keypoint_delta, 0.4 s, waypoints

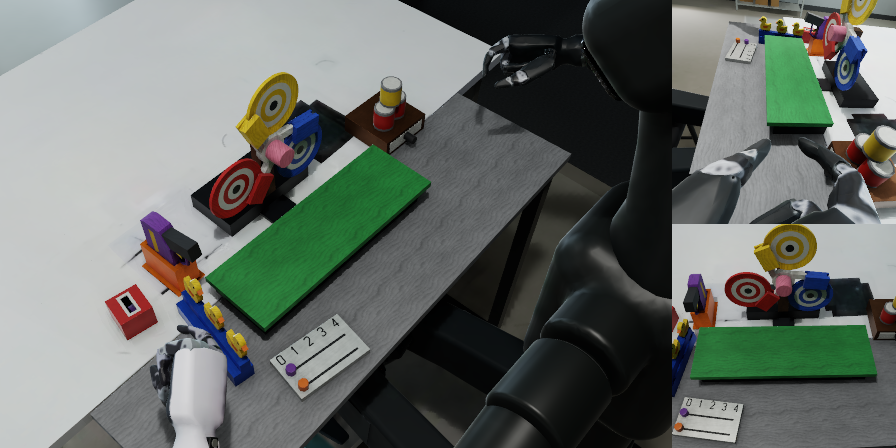R 272 834 987, -71 41 -57, -66 -13 74, 22, tips 12 99 168, 13 140 185, -2 93 119, -22 96 123, -41 100 123. L -216 844 463, -57 48 67, 52 -42 74, 50, tips 30 97 166, 32 168 174, 30 105 106, 50 108 102, 68 113 99. Camera 1036, 0 78 62, 100 0 0

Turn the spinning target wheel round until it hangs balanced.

R500509497505501494497500503t500501500i500500500 L496500490502496505497502496t500501500i500499500
